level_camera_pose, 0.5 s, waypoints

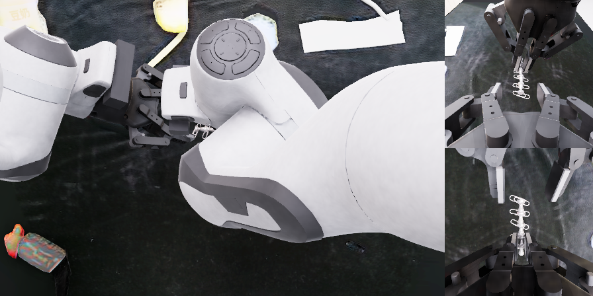R 11 756 360, 1 98 20, 4 -20 98, 10. L -61 746 368, 82 57 -3, -4 0 -100, 48. Camera 870, 0 92 39, 100 0 0
R503689340501598520504480598010 L485686342582557497496500400048

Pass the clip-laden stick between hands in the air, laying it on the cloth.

R503689340501598521504479598000 L487689342582557497496500400036
